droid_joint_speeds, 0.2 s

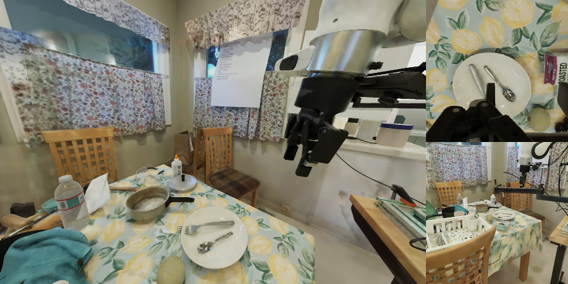R joints 2 -13 15 -147 -5 139 5, 440 114 321, 12 -8 -99, -28 95 -11, 61. Camera 497 429 434, 38 -89 -26, -91 -41 4

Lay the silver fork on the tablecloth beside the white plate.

[-0.05, 0.51, -0.07, 0.26, -0.08, 0.18, -0.24, 0.35]
